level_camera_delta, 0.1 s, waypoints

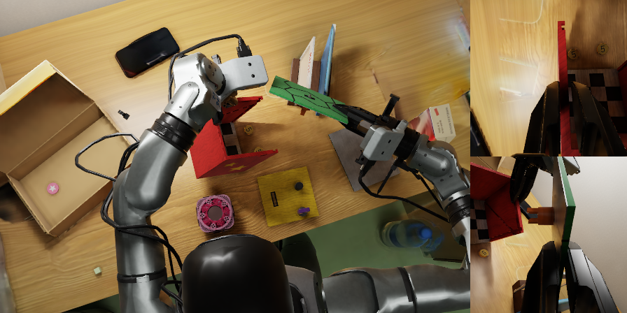R 169 721 216, -86 14 50, 34 -57 75, 4. L -6 791 260, 33 94 8, 24 0 -97, 7. Camera 942, 0 98 19, 100 0 0

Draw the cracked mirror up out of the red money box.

R499502498499498498496 L493502492504504489493
